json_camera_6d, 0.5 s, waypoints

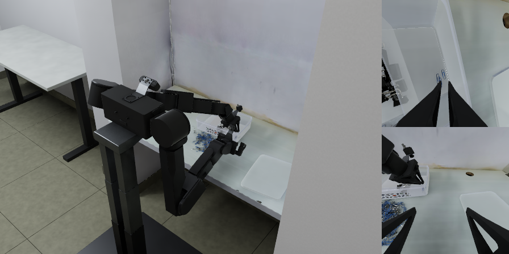R 228 78 1823, 61 -10 79, 76 36 -54, 99. L 258 20 2031, 49 70 52, 61 15 -78, 14. Camera 1214, 0 -83 -56
{"right": {"position": [0.228, 0.078, 1.823], "rotation": [0.228, -0.927, -0.297, 0.763, 0.360, -0.537], "gripper": 0.099}, "left": {"position": [0.258, 0.020, 2.031], "rotation": [0.621, -0.698, 0.356, 0.610, 0.146, -0.779], "gripper": 0.014}}

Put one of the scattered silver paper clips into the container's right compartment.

{"right": {"position": [0.228, 0.078, 1.823], "rotation": [0.228, -0.927, -0.297, 0.763, 0.360, -0.537], "gripper": 0.099}, "left": {"position": [0.193, -0.038, 1.987], "rotation": [0.632, -0.679, 0.374, 0.625, 0.161, -0.764], "gripper": 0.015}}
